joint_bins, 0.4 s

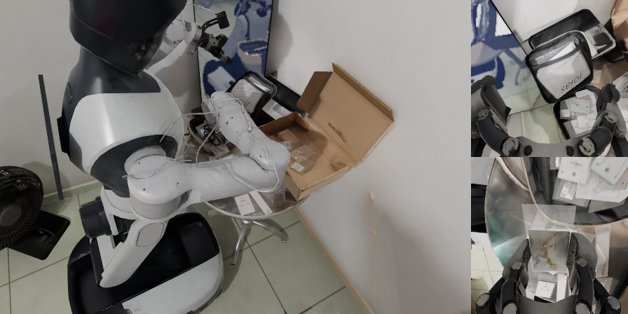R joints -3 -83 -12 -98 -14 -2 67, 275 108 110, -2 25 -97, 99 11 0, 51. L joints 81 -51 -111 -125 36 -3 -75, 456 348 320, 79 -21 -58, -26 -97 1, 120. Camera 13 -621 1032, 26 54 -80, 90 -44 0

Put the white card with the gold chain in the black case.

125 100 131 164 129 115 125 83 128 128 128 128 128 128 128 255
